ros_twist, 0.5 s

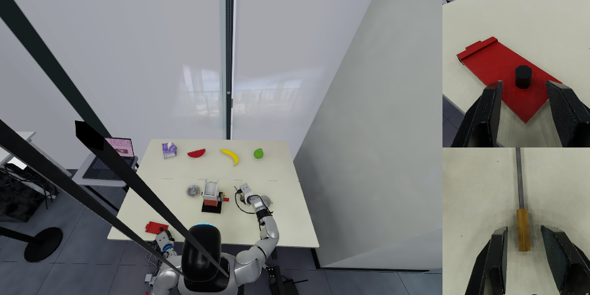R 387 -173 24, 53 29 -79, 48 -88 -1, 30. L 186 285 23, 78 55 -32, 57 -82 -3, 38. Camera -76 -66 1005, 67 3 -74, 1 -100 -3

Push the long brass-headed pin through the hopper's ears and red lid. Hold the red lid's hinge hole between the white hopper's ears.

right_twist: {linear: {x: 0.012, y: 0.006, z: -0.018}, angular: {x: 0.00, y: 0.00, z: 0.00}}
right_gripper: {position: 0.031}
left_twist: {linear: {x: 0.018, y: 0.014, z: -0.009}, angular: {x: 0.00, y: -0.01, z: 0.01}}
left_gripper: {position: 0.038}
